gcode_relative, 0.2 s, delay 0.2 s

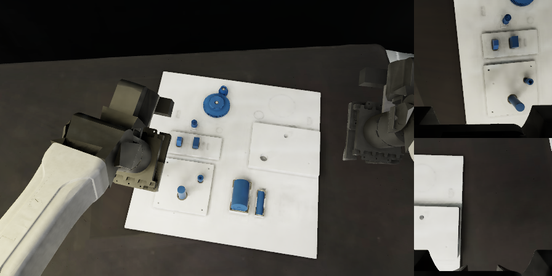R 389 -328 96, 35 -7 -93, -19 -98 0, 40. L 366 84 97, 28 -12 -95, -30 -95 3, 40. Camera 154 -14 735, 42 -4 -91, -7 -100 1

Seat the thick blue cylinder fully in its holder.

T1 G91 G1 X-2.8 Y-4.9 Z1.0 A0.0 B-0.2 C-0.8 S40.2
T2 G91 G1 X-4.6 Y5.4 Z0.8 A0.0 B0.3 C-0.4 S40.0
